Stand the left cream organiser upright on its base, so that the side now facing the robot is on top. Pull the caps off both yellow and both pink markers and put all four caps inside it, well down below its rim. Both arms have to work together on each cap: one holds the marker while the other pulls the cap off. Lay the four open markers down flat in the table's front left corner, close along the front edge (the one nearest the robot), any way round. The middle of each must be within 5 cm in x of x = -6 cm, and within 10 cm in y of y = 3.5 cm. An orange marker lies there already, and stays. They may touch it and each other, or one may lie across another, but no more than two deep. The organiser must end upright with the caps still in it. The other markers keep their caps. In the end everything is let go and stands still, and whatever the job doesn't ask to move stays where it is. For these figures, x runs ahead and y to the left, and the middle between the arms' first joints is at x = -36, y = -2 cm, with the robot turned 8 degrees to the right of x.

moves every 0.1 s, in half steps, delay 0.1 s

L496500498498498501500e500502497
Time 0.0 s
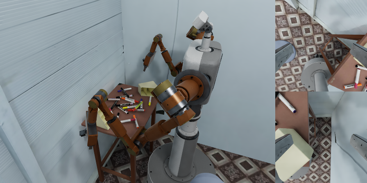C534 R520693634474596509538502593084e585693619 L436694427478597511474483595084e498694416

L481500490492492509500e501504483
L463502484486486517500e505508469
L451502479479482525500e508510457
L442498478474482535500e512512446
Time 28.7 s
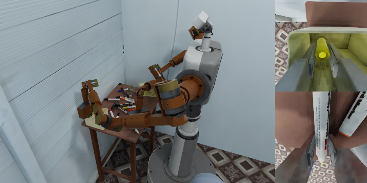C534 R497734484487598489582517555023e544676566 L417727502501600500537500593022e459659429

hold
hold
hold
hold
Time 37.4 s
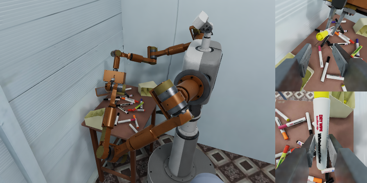C534 R452691538485583447404500528015e533661614 L454675517485564575598497522029e465675392

R488490495499474514490 L514488504506506508500
R497496497504466523490
R500498500507464523490
R500500500507464523490
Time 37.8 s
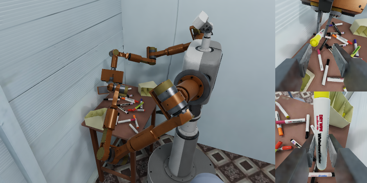C534 R451689536487582445401486503015e531660611 L455674517485561577598500519029e466676391

R500500500503480513490e502506490
Re502510487 Le507506505
Le507506505
hold
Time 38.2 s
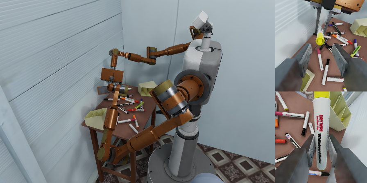C534 R450688537486582445402480495015e531660611 L455674517485561577598500519029e466676391

hold
hold
hold
L495510507
L490518513
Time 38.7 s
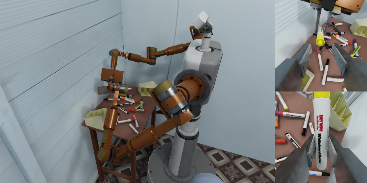C534 R450689537486582445402480494015e531660611 L455674518485561578598500519029e466677391

L495512510
L498510510
L496514514
L496514517
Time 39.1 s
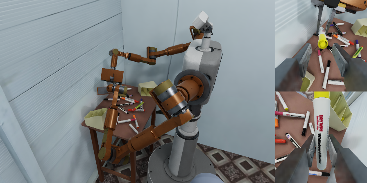C534 R450689537486582445402480494015e531660611 L454677520485561577598500519029e467677392

L496512517
L497510518
L499510517
L501506510500500500471
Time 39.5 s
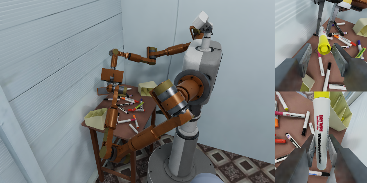C534 R450689537486582445402480494015e531660611 L453680524485561577598500519029e468678394

L500502503500500500471
L500500500500500500487
L500500500500500500487
L500500500500500500487
L501494492
L503490482
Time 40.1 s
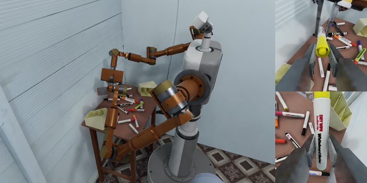C534 R450689537486582445402480495015e531660611 L453680524485562577598500519014e468678394

L504488481
L502488480
L503486476
L505484475e505504490
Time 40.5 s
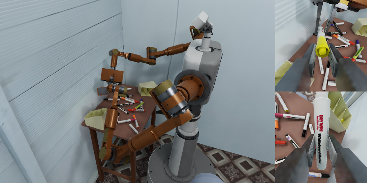C534 R450688536486582445402479494015e531660610 L454677520485561577598500519014e468678392

L505482472e504504489
L507478468
L504488481
L499498496
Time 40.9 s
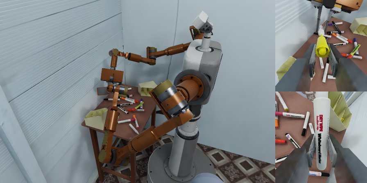C534 R450689536486582445402479494015e531660611 L455673514485561578598501518014e468678389

hold
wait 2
L496506501497498497490e497496505
L481524508491494492490e489492517
L463546515483486486490e483486533
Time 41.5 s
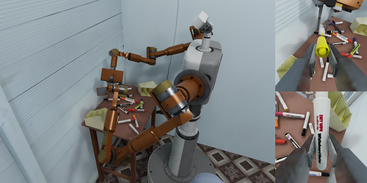C534 R450689536486582445402479494015e531660611 L453676514485564575598499521014e466676391

L450562518478480480490e477480548
L440570519472474476490e474474559
L435574516468468472490e470464570
L434570509466464472490e469458575
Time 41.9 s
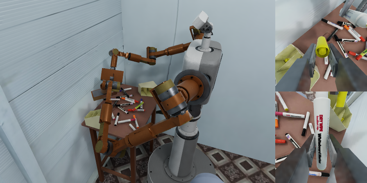C534 R450689536486582445402479494015e531660611 L441691518486581557590487542014e461671402

L435562500463460471490e471452580
L440550493464458473490e473446580
L446534488464456476490e476444577
L453522482466456479490e482442575
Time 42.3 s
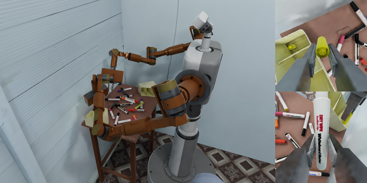C534 R450689536486582445402479494015e531660611 L427704516491596526567486573014e456660418

L462508480469458482490e486444567
L472498479471464485490e489448559
L480490483478470490490e492456546
L486490486485476492490e496468532
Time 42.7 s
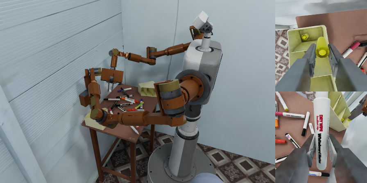C534 R450689536486582445402479494015e531660611 L421705511498600504543497590014e453650431

L492494491490486495490e498482520
L499496498e500494506
hold
hold
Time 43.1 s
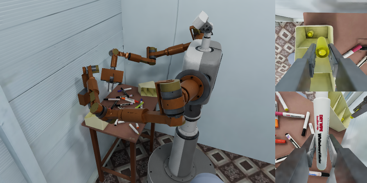C534 R450689536486582445402479494015e531660610 L420704510500600500537500593014e453647434

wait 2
R509512495503500497490e502506496
R535540483511502491490e510520484
R568574469519506482490e520538468
R599598456525510477490e529552454
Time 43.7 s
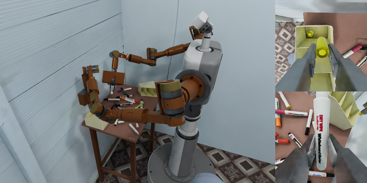C534 R458697534491587452401487496015e534664606 L420704510500600500537500593014e453647434

R619608449532514476490e540560442
R632604449536518478490e547564432
R636590448537520482490e553564426
R635572449535524489490e557558425
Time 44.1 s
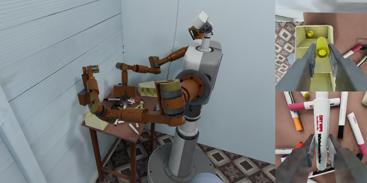C534 R485719523502597477401504509015e543677594 L420704510500600500537500593014e453647434

R625550452530526495490e560552428
R609530458524524498490e558544433
R588516462520522502490e549532440
R565506471514518504490e539522456
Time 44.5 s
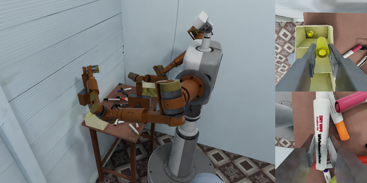C534 R509727515501600497404502530015e554686581 L420704510500600500537500593014e453647434

R538502483507512502490e523512475
R513500494e508504491
hold
hold
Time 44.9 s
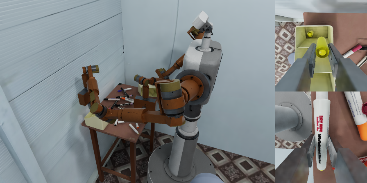C534 R514727512500600500406500534015e558688576 L420704510500600500537500593014e453647434

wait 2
R500506500 L500512500
R500510500 L500524497
R500508500 L502522499
R500510500e486494517 L500524497501498502490
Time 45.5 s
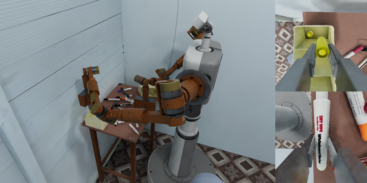C534 R514728512500600500406500534015e558688576 L420707509500600499536500593014e454648434

R500512500e481492521 L500528497
R498508501 L500526497
R498508501 L502524499
R500510500 L500526500
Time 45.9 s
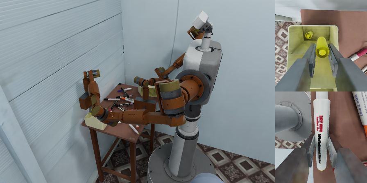C534 R514731512500600500406500534015e556687579 L420712509500600500536500593014e455651433

R500510500e489494515 L500526500
R500510500e484492516 L500526500
R498510501 L502528499
R498508501 L502528499
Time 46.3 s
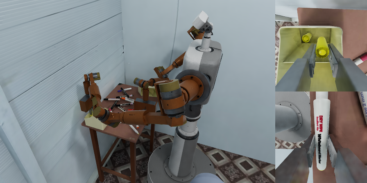C534 R514733512500600500406500534015e555687581 L420718509500600500535500594014e456652433

R500506500 L500528500
R500504500 L500526500
R500504500e485490513 L500524500
R500504500e482488515 L500520500
